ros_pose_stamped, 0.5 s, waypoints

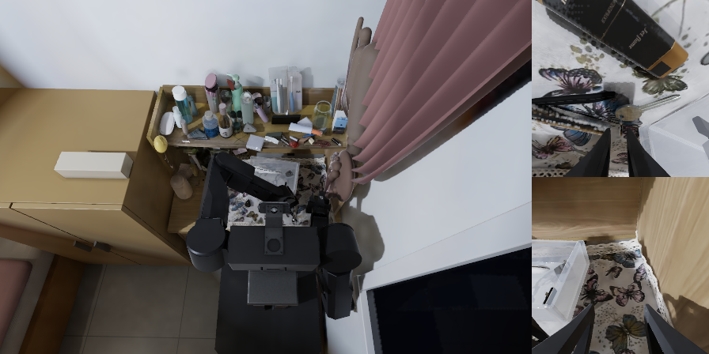R 318 -213 143, 93 -9 -36, -10 -100 0, 43. L 329 -102 33, 18 -29 -94, 87 49 1, 14. Camera -193 27 1303, 46 0 -89, 2 -100 1
right_pose: {position: {x: 0.3183, y: -0.2128, z: 0.1433}, orientation: {x: 0.824, y: -0.039, z: 0.565, w: 0.029}}
right_gripper: {position: 0.0434}
left_pose: {position: {x: 0.3292, y: -0.1018, z: 0.0325}, orientation: {x: 0.496, y: 0.851, z: -0.081, w: 0.154}}
left_gripper: {position: 0.0142}

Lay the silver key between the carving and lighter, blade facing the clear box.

right_pose: {position: {x: 0.3183, y: -0.2126, z: 0.1433}, orientation: {x: 0.824, y: -0.039, z: 0.565, w: 0.028}}
right_gripper: {position: 0.0442}
left_pose: {position: {x: 0.3381, y: -0.1047, z: 0.0230}, orientation: {x: 0.488, y: 0.855, z: -0.077, w: 0.155}}
left_gripper: {position: 0.0149}
